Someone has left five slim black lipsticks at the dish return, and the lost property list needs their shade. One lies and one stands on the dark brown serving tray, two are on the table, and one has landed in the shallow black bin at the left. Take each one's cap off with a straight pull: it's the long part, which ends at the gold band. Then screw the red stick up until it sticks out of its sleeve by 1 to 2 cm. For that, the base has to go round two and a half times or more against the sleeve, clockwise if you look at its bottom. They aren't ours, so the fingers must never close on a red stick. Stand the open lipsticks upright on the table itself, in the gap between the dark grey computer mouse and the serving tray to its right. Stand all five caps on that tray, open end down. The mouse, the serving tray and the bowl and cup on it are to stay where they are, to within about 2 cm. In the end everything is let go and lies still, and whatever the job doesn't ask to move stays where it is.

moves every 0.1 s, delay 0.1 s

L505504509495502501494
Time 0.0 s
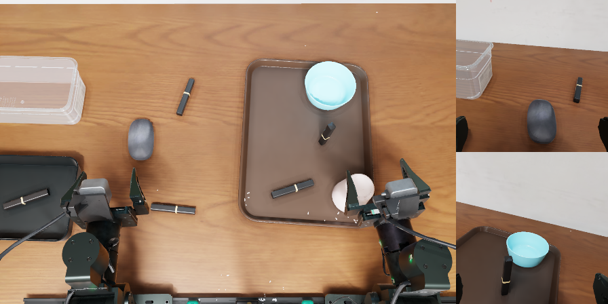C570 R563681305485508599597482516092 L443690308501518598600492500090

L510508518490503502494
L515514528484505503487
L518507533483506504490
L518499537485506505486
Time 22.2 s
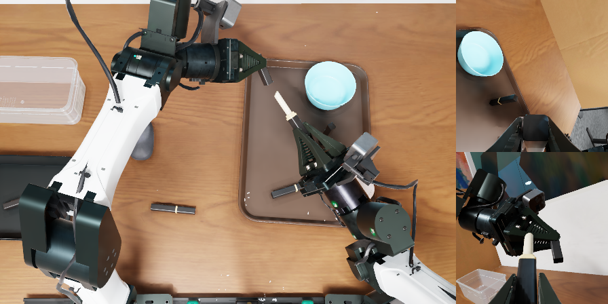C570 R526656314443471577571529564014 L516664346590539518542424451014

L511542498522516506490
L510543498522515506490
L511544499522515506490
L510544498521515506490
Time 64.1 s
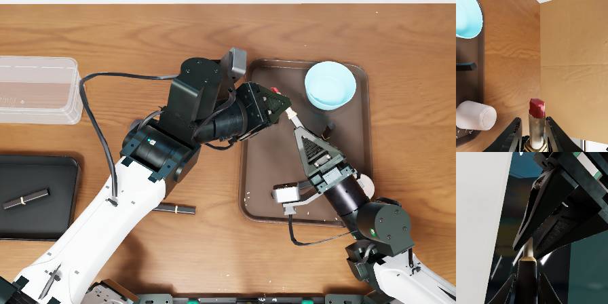C570 R528658316444470577487411456014 L524655323586534537539408495009

R501500501472484538490
R501500501462479552490
R500501500457475558490
R500501501454474561490
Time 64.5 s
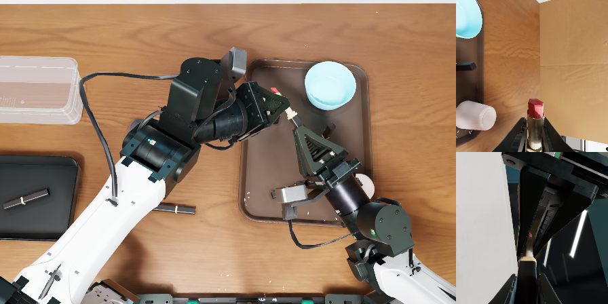C570 R527658315444470577529406485014 L524655323586534537539408495009

R500501501453473563490
R500501500453473564490
R499501501452473564490
R499502501452472564490
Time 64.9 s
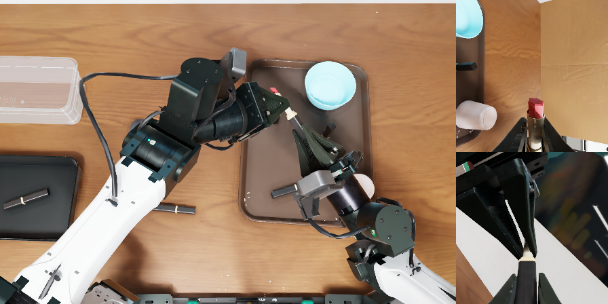C570 R526658314444470577576444533014 L524655323586535537539408496009

R500502501452472564490
R499502501452472564490
R499502500452472564490
R499502501452472564490
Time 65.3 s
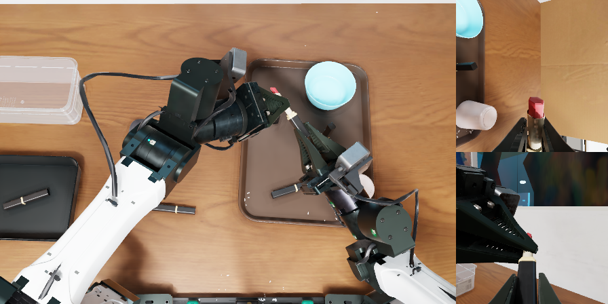C570 R527656314444470577576517562014 L524655323586535537539408496009

R499502500452472564490
R498502500453472564490
R498502500453472564490
R498502500464478549505
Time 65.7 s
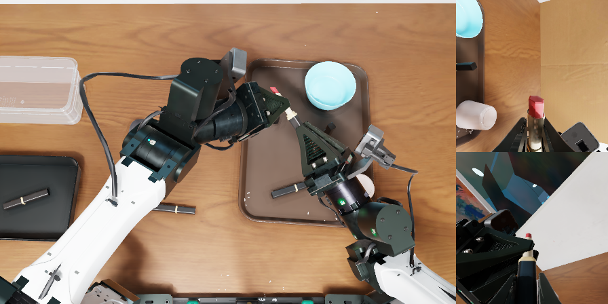C570 R528655314444470577530580552014 L524655323586534537539408495009

R497502499474484534500
R497502499486490520532 L499500502
R497501499492494511532 L497499504
R497503499496496505517 L493497510
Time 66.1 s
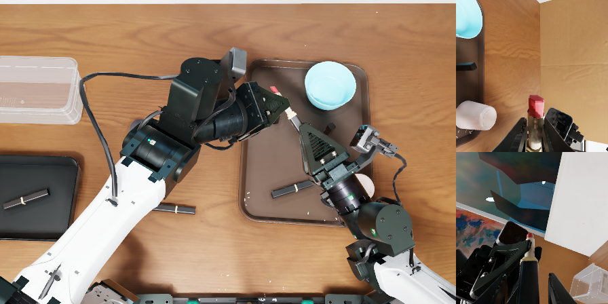C570 R529654314444469577499593537044 L524655323586534537539408495009

R497504500497498502500 L488494516501500501500
R497504500510505484500 L483496520503501503500
R497504500522513467500 L482498519507502506500
R497504500532519453500 L480508515512502510500
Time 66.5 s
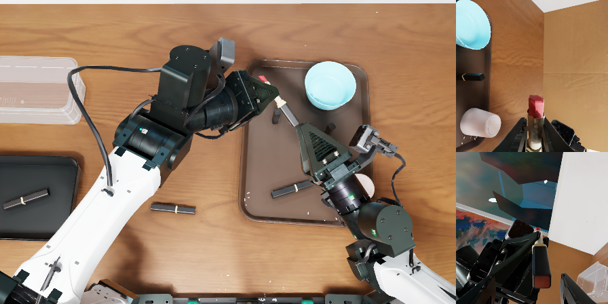C570 R528654314444469576507590542045 L518655330583537541542409497009

R498504500538522446500 L480516512516501514500
R499502500541524443500 L478524510519500517500
R499501500543524442500 L475534510520498520500
R499501500543525441500 L472536509521496522500
